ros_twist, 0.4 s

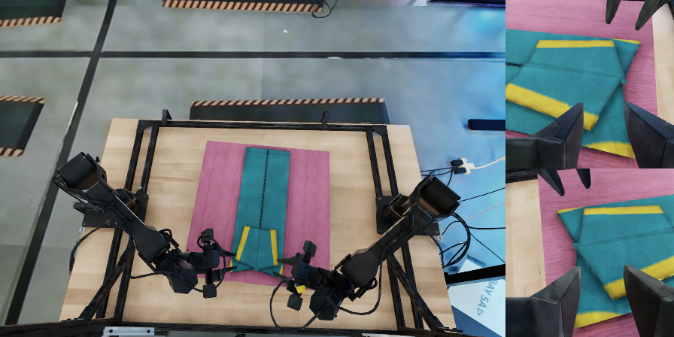R -195 -50 146, 28 81 -52, 95 -32 2, 29. L -180 84 148, 13 -84 -52, -99 -13 -4, 28. Camera -304 27 1034, 43 0 -90, 2 -100 0

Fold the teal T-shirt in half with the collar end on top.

right_twist: {linear: {x: -0.018, y: -0.001, z: -0.003}, angular: {x: 0.00, y: 0.00, z: -0.03}}
right_gripper: {position: 0.028}
left_twist: {linear: {x: -0.017, y: 0.004, z: -0.003}, angular: {x: 0.00, y: 0.02, z: 0.02}}
left_gripper: {position: 0.028}
